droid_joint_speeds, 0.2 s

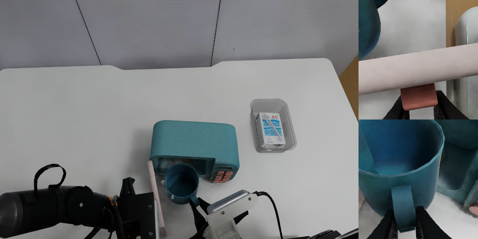R joints 104 103 -14 86 -62 -10, 129 -80 103, 76 38 -52, 44 -90 -2, 14. L joints -57 86 -30 -49 18 74, 102 32 99, -3 -50 -87, -100 -4 6, 19. Camera 11 -30 720, 49 -3 -87, -6 -100 0

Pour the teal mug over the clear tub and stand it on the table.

[0.11, -0.02, -0.02, 0.11, 0.00, -0.02, 1.00, 0.00, 0.00, 0.00, 0.00, 0.00, 0.00, 0.83]
